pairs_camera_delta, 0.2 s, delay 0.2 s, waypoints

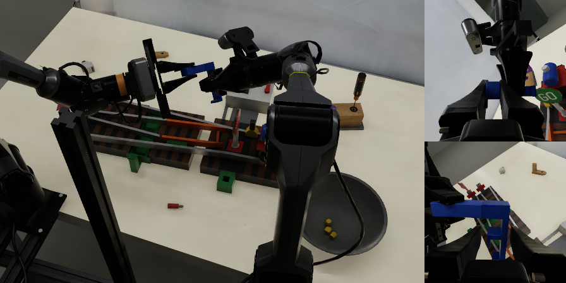R 0 -127 1041, -71 8 70, 66 -28 70, 39. L -47 -145 1002, 96 -26 13, 24 96 15, 16. Camera 960, 0 -63 -78

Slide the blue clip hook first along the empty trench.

R: position x=+11 y=-1 z=-10 rotation rx=+0.1 ry=-0.2 rz=-0.1 grip=+1 | L: position x=+0 y=+0 z=-2 rotation rx=-0.3 ry=+0.1 rz=-0.3 grip=-16
